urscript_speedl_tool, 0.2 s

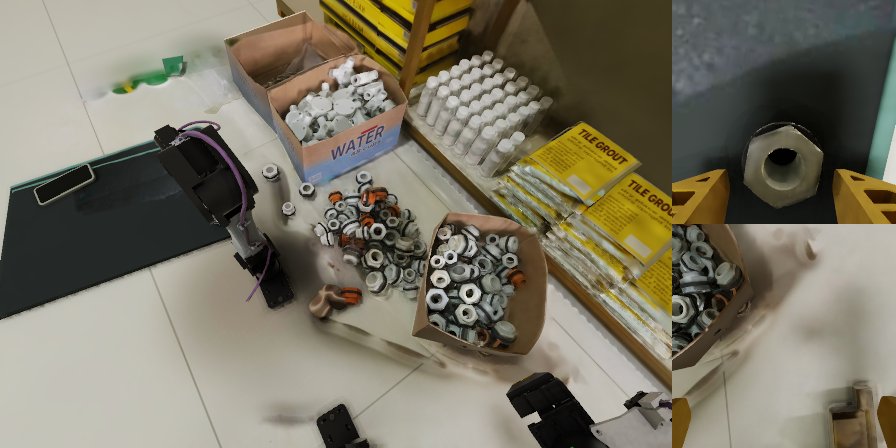R 297 467 -56, 42 88 21, 47 -1 -88, 93. L -374 731 511, -19 92 35, 85 -2 53, 47. Camera 784, 1 89 47, 100 -1 0

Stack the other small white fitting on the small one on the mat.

speedl(in_tool([0.000, 0.000, 0.000, 0.00, 0.00, 0.00]), a=5) # right
rq_move(0) # right
speedl(in_tool([-0.049, 0.075, -0.169, 0.04, -0.19, -0.16]), a=5) # left
rq_move(124) # left
